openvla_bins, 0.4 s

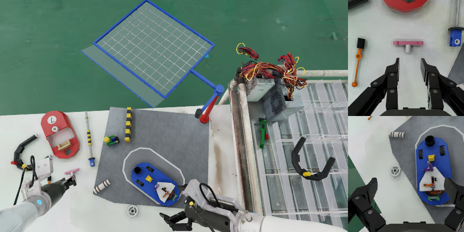R -18 271 680, -74 4 67, 52 -60 61, 99. L -407 245 816, -13 1 99, 95 -28 13, 33. Camera 918, 4 -34 -94

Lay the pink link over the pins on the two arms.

132 112 135 112 160 120 255 128 128 129 128 128 127 83
